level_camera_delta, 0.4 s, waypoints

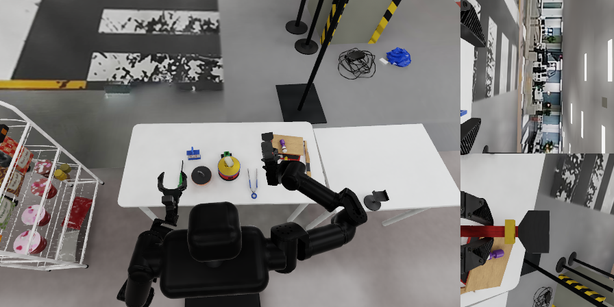R 217 1088 634, 10 55 83, 97 -24 5, 16. L -295 1154 554, -9 -12 99, 99 4 9, 84. Camera 1395, 1 87 49, 100 -1 0

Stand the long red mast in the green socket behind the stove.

R355497565550488515484
